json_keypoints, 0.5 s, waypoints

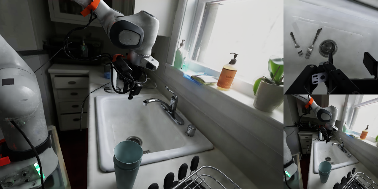R 388 4 207, -5 24 -97, 8 97 24, 57. Camera 60 -503 493, 58 70 -42, 80 -59 11
{"arm": {"points": [394.0, -25.1, 323.8, 385.4, -33.9, 198.3, 391.3, 41.1, 216.5]}}

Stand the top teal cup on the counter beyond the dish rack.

{"arm": {"points": [257.0, -168.6, 326.5, 257.1, -211.8, 210.9, 256.8, -154.6, 203.9]}}
